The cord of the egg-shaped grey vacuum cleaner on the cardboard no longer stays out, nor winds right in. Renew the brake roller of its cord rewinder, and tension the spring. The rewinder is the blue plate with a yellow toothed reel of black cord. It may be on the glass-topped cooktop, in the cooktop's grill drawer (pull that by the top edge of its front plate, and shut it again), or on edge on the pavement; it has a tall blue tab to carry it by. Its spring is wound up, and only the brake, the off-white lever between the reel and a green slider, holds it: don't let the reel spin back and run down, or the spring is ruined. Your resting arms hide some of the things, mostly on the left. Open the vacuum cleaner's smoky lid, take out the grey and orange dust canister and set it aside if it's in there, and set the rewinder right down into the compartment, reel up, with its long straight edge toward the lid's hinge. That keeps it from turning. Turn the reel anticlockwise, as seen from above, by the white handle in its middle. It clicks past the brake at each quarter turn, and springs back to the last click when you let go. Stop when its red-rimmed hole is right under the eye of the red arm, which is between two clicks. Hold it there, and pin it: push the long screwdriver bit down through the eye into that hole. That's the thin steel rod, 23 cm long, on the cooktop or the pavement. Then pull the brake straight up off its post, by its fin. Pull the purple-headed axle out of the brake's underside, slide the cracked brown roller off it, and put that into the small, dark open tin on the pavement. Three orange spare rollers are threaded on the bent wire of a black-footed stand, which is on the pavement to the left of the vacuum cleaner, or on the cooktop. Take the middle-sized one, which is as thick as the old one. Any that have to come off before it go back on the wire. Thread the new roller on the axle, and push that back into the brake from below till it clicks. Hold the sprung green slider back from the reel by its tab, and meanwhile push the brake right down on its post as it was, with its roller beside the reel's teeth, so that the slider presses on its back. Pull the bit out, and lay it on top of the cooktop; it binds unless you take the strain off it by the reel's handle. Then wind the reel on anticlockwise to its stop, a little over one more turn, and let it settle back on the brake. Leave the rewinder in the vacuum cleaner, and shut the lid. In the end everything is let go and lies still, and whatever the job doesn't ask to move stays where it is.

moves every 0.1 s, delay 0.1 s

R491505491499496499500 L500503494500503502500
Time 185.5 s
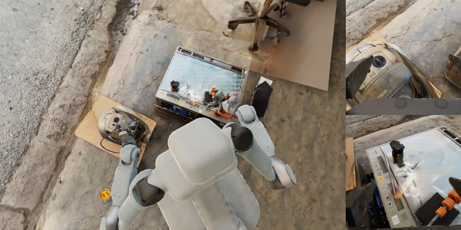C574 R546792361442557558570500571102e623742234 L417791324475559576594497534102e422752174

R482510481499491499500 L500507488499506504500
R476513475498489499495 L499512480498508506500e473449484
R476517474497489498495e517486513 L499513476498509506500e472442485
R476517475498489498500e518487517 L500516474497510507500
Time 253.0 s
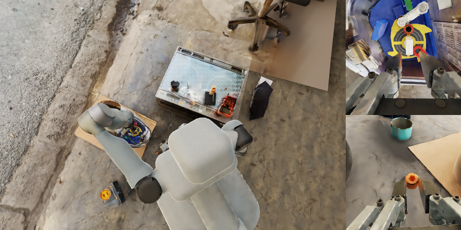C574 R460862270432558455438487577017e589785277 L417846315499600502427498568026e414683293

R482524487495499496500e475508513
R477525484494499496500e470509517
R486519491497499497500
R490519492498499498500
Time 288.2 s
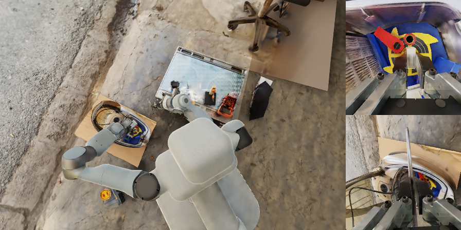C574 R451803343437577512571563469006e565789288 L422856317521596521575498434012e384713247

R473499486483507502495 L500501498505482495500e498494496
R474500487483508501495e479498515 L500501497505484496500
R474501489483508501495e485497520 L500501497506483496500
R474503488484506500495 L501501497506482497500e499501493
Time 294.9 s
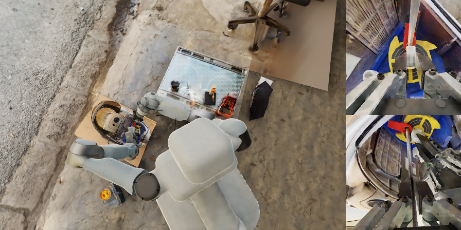C574 R416830322446578469551500414006e542781314 L419855319493580559599498514012e388714260

R499510500 L502501498
R499509499 L502501498
R499507499 L502501498
R500505500 L502501498
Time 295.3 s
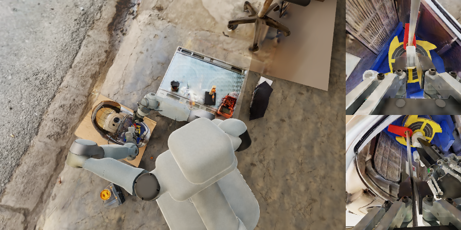C574 R416833322446578469551500414006e542781314 L419855319493580559599498514012e388714260

R500505500 L502501498
R499506500 L502501498
R499507500 L502501498
R499504499 L502501498
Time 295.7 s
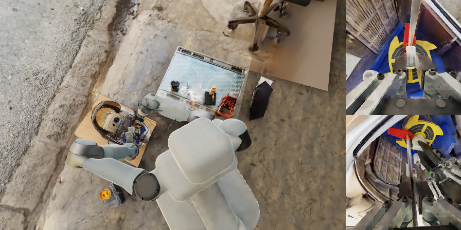C574 R416835322446578469551500414006e542781313 L419855319493580559599498514012e388714260

L502501498
L502501498
L502501498
L502501498
L502501498
L502501498
L502501498
L502501498
L502501498
L502501498
L502501498
L502501498
L502501498
R500500500500500500514 L502501498499503500500
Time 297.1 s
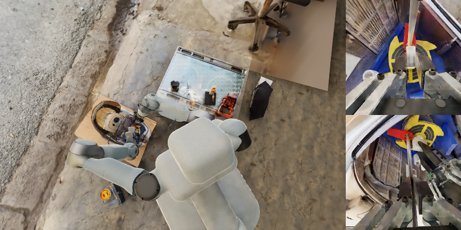C574 R416835322446578469551500414006e542781313 L419855319493580559599498514012e388714260

L502501498499504500500
R500500500500500500511 L502501498500506500500
L502501498500506500500
R500500500500500500509 L501501498499504499509
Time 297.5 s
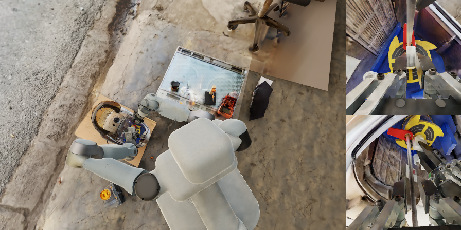C574 R415835322446578469551500414018e542781313 L420855319496580560600498508012e388713260

R500500500500500500508 L501501498
R500500501500500500506 L501501498
hold
R501500500
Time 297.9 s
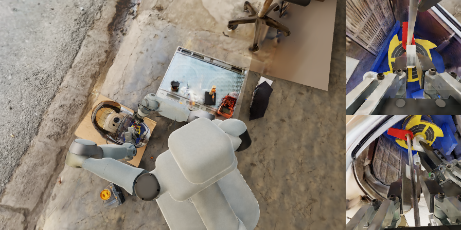C574 R416835322446578468551500414026e542781313 L420856319498581559600498506012e388713260

hold
hold
R504495503 L500500500500500500514
R507490504 L500500500500500500510
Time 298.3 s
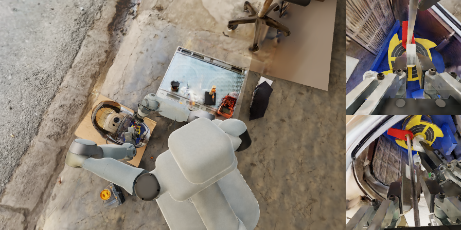C574 R416835322447578468551500414026e543781314 L420856318499581559600498506016e388713260

R512482508501499500500 L499499501501500500512
R515476510502498501500 L497499501501499501506
R511481510505494503500 L497495498500499501505
R508489507508490503500 L498491495
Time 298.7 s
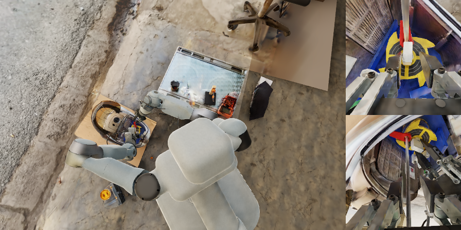C574 R421828325447579469554504416026e547780317 L421855318499581559600497506027e388712259

R506497504510487503500 L496483489501501501500
R504500503511485504500 L495478484
R504502503512485504500 L489479479502506500500
R505501504512485504500e509490519 L485481478503511499500
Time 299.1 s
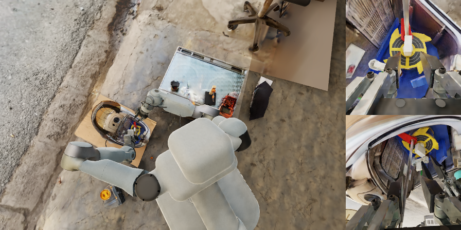C574 R424828326448580470569519431026e550778323 L421848312503580560600497500028e385706253

R504501503512485504500e509490520 L474485474503513501500e489479457
R504502504512486504500 L471486476504515501500e491481453
R502501501507491502500 L475492486502508501500
R502501501507492502500 L475492487502508502500
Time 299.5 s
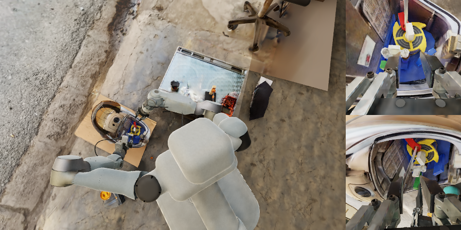C574 R425828327449582472579531448026e553775328 L414843301515578561598496481028e382699239

R502501502510488504500 L478488482504515501500
R503501501507492503500 L476493485503509501500e498495466
R502501501508492503500 L479495490502506502500e498498465
R502502501511488504500e507492512 L483491492503507501500
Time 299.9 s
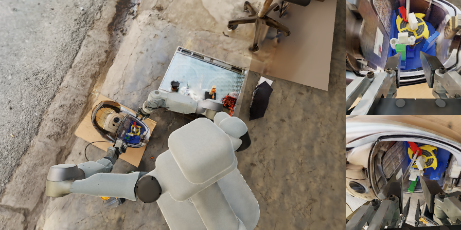C574 R426829327449582476583541463026e555774330 L410840294526576560593496465028e382696231

R503502500512486504500e509491513 L485494496502504501500
R503502502513486505500 L490498500
R502502499513486505500 L496498502e500503483
R503504498513486504500 L496498503e500504480
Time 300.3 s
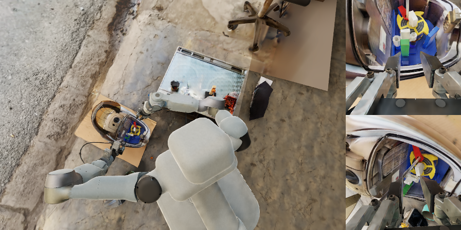C574 R428830328447583481585553492026e559771334 L407839292528576559592497461028e382695226

R501503498513487505500 L496498504
R502503498513487505500 L497499503
R502503496513487505500 L498500500
R501503496513487505500
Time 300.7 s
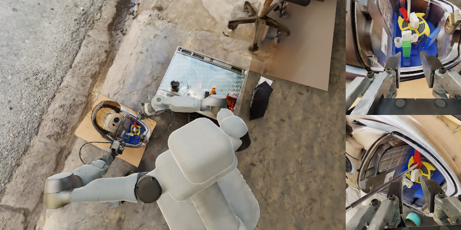C574 R428832327444582486580558515026e562770336 L406839293527575560592498461028e382696222

R501504494513487505495 Le501504486
R500504494513487504495 Le501504486
R500505493514487504500
R499504493514488505500
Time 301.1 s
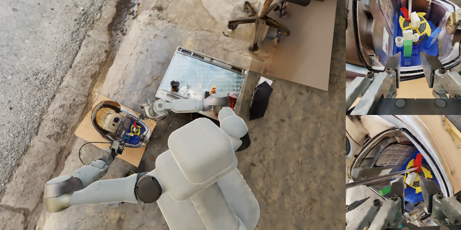C574 R428834326439579493570557544022e564768338 L406839293527575560592498462028e382697220

R499506490514488504500
R498506490514488503500
R497506488514488503500
R497507488514488504500 Le501503492
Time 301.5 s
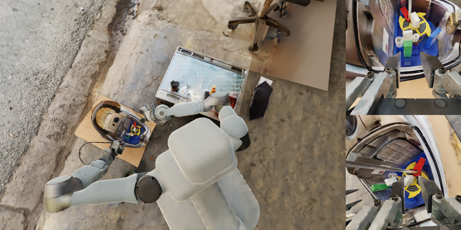C574 R427837323436577499557549566022e564767339 L406839293527575560592498461028e382697219

R496508485514489503500e498503497 Le501503491
R496509485515489502500e495504496
R493509480515489502500
R493510480515489502500
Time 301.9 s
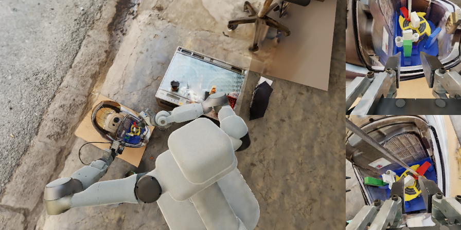C574 R425840318432573506543533584022e561768338 L406839293527575560592498461028e382697218

R491511478515490501500
R490512478516491500500
R494508485509494500500
R495507488507496500500
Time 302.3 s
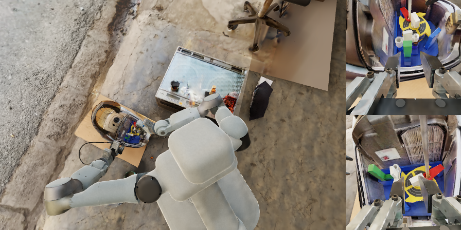C574 R422844310431571510534520592022e556769337 L406839293527575560592498461028e382697217

R493507492509496500500
R493507484508495499500
R496507489507497499500e492508489
R497505493504498500500e497507491
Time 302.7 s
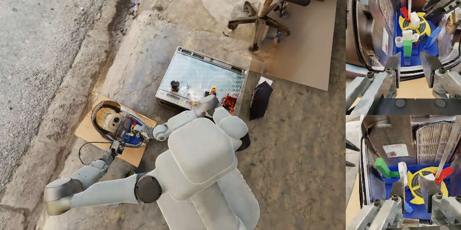C574 R419846307430569515528508596022e552770335 L406839293527575560592498461028e382698217

R499505494503499500500
R498504496504499500500 Le501502495
R497504493503498499500 Le501502494
R498504494503498499500
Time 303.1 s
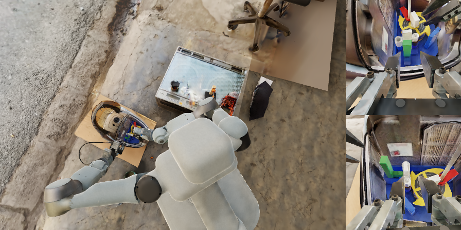C574 R418847304430569517526503596022e549772332 L406839293527575560592498461028e382698216

R497503496503499500500
R498503496503499500500
R499502497
R500502498e501504495
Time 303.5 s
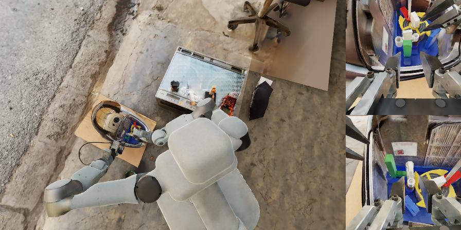C574 R417848303429568518525501597022e548772331 L406839293527575560592498461028e382698216

Re502504495
hold
hold
hold
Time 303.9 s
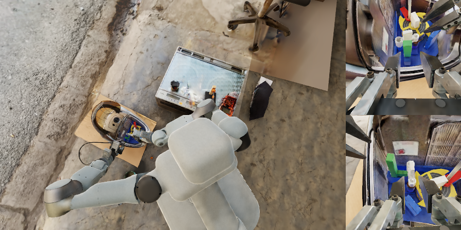C574 R417848303429569518525500597022e548773330 L406839293527575560592498461028e382698216

R496504501
R492508502
R486514506501500499500 L501504503
R483518508501500498500 L501507506
R487513507 L500505506
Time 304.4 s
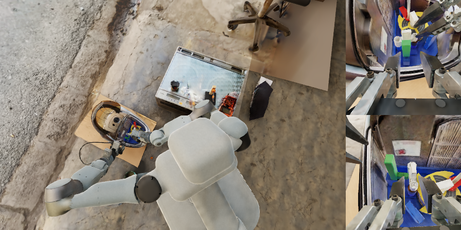C574 R412853304430569518524500597022e544774328 L407840294527575560592497461028e382699218

R492509506e494504492 L500507508
R493507504e496504492 L501510511500500499500
R494507502499500499500 L502510511
R495506502 L501509508
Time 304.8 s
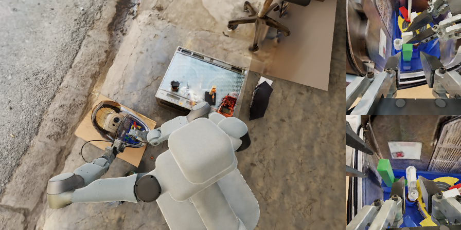C574 R409857305431570518524500597022e541774326 L408844297528575560592496461028e382702224

R497504503 L500505505
R498501502500501500479 L499504506
R499499501500501500479 L499504506
R499499500500500500488 L500504506500500499500
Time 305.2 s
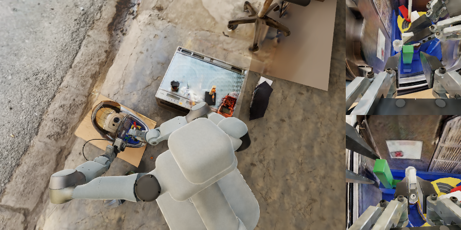C574 R408857306431570518525499597008e540774326 L408846299529575559592496461028e382704227

R499500500500500500494 L500504506
R500500500500500500493 L499504506
R500499500500500500493 L500503505
Re502503496 L499502503500500500480
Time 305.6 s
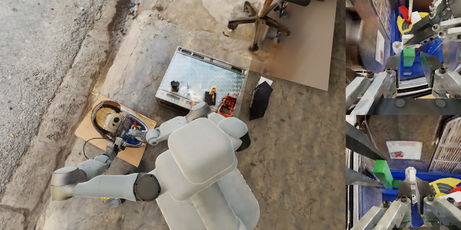C574 R408857306431570518525499597008e540774325 L409847300529575559592495461028e382705229

Re502503496 L499500503500500500480
L499500502501500500486
L500500501501500500493
L500500501500500500493
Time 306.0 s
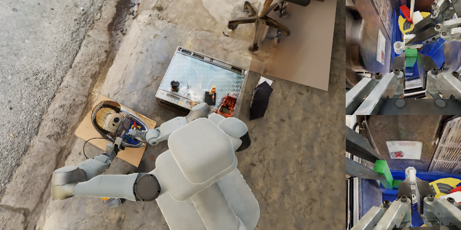C574 R408857306431571518525500597008e540775325 L408847300529575560592495461016e382705229

L501500501500500500493
L501500501
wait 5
L500500499
L499500497
L499500497
L499500498
R500497500 L499500498
R500494500 L499500498
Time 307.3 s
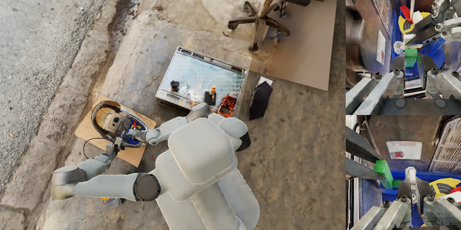C574 R408857306431571518525499597008e540775325 L408847300529575560592495461016e382705229

R499487500 L499500498
R499483500 L499500498
R499477501
R500474501
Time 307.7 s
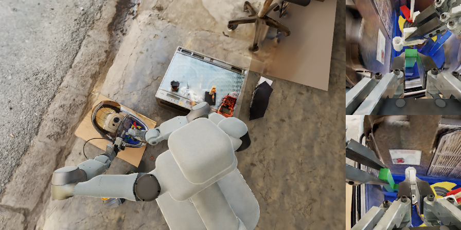C574 R408851306432571518525499597008e541774326 L408847300529575560592495461016e382705229

R499468501
R499465499
R499474499
R500476499 L500500500
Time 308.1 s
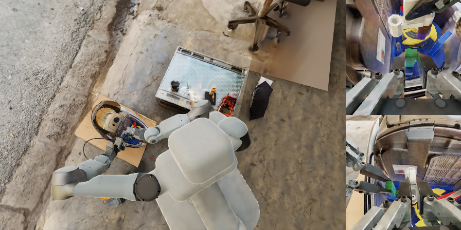C574 R408837306431570518525499597008e542772330 L408847300529575560592495461016e382705229

R502478500e496489513 L500500501
R499476500e493486516 L501500502
R499480500 L501500502
R501488499 L501500502
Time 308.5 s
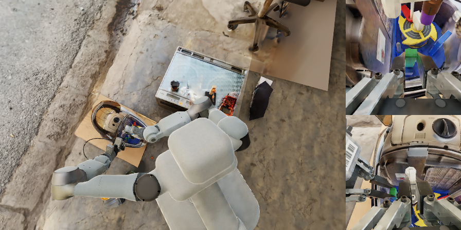C574 R408829306431570518525500597008e540768334 L408847300529575560592495461016e382705229

R501491499 L501500502
R501492501e493486514 L501500502
R500492500e491483516
R500493501
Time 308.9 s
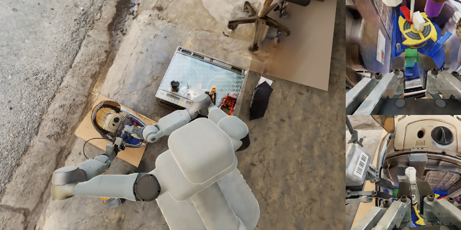C574 R408825306431570518525500597008e539766336 L408847300529575560592495461016e382705229

R501495499
R501495499
R501495500e494488510
R501495501e492485512
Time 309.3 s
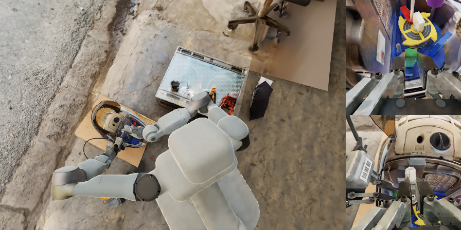C574 R408823306431570518525500597008e538763339 L408847300529575560592495461016e382705229

R500497501
hold
R501502499
R501502499
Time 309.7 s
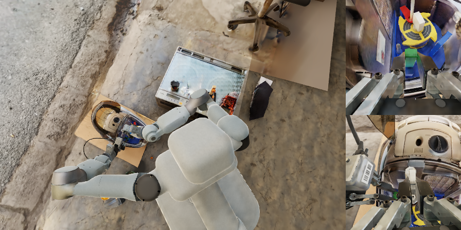C574 R408822306431570518525499597008e536760341 L408847300529575560592495461016e382705229

R501502499
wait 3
L500500500500500500505
hold
hold
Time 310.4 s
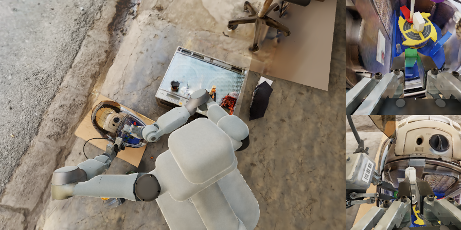C574 R408822306431570518525499597008e536760341 L408847300529575560592495461016e382705229

hold
hold
L500500500500500500514
L500500500500500500505
hold
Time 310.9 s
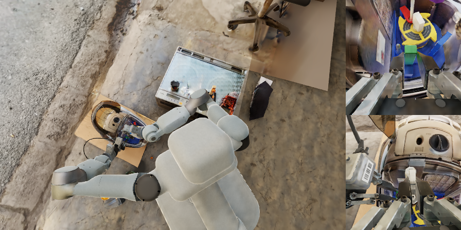C574 R408822306431570518525499597008e536760341 L408847300529575560592495461023e382705229

hold
hold
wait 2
L499500500500500500506
L499500500500500500506
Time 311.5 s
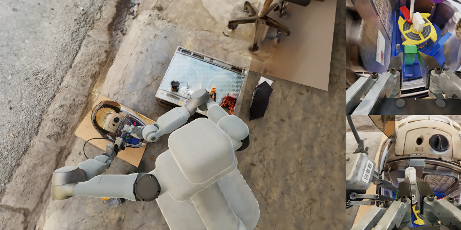C574 R408822306431570518525499597008e536760341 L408847300529575560592495461022e382705229

L499500500500500500505
hold
hold
hold
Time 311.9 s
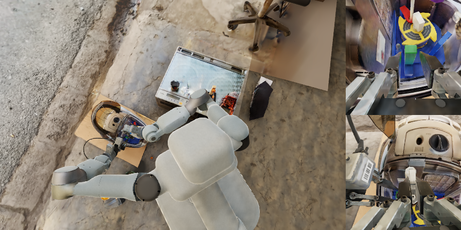C574 R408822306431570518525499597008e536760341 L408847300529575560592495461027e382704228

hold
L498494495
L496488490
L496476483498497500500
L498467480497494499500
L507456483497489496500
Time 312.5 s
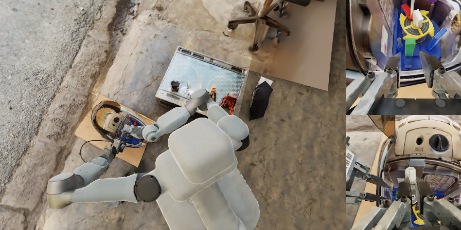C574 R408822306431570518525499597008e536760341 L406838292525578558594493468027e384698213

L508459487498488496500
L515466497500492496500
L516467502506496497500e503472503
L515464500511499497500
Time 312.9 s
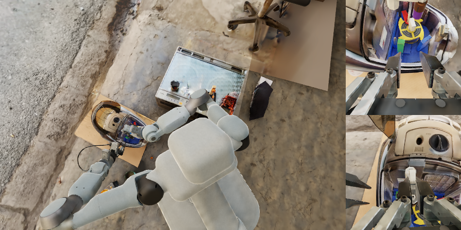C574 R408822306431570518525499597008e536760341 L409825291523575562597490477027e388693197

L511482501513504498500
L506499509515508499500
L500507514514508499500
L494509514511506500500
